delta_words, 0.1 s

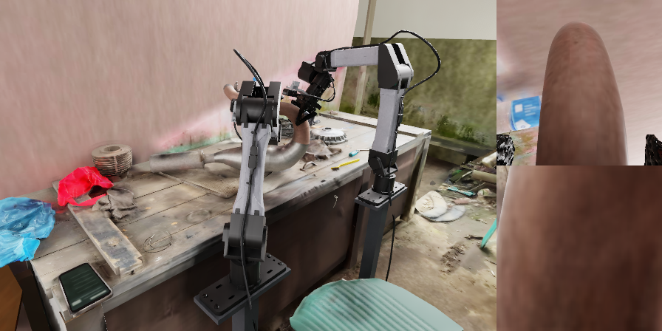R 170 304 1164, -56 80 -23, -33 4 94, 54. L 2 235 1163, -40 -22 89, 18 -97 -16, 75. Camera 519, 0 38 92, 100 0 0

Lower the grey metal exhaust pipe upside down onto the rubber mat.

R up 1 away 3 tipaway 1 close 18 L left 5 up 4 away 7 tipnear 1 tipleft 1 close 42
